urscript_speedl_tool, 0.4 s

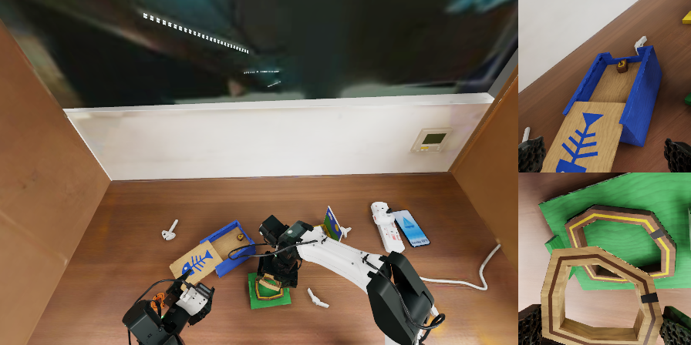R 14 788 290, -32 94 -13, 94 29 -19, 69. L -188 719 263, 34 31 89, 75 48 -45, 72. Camera 882, -2 72 69, 100 3 0

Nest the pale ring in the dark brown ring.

speedl(in_tool([-0.007, -0.008, 0.032, -0.22, 0.43, -0.51]), a=5) # right
rq_move(86) # right
speedl(in_tool([-0.077, -0.044, -0.025, 0.15, -0.49, -0.50]), a=5) # left
rq_move(45) # left
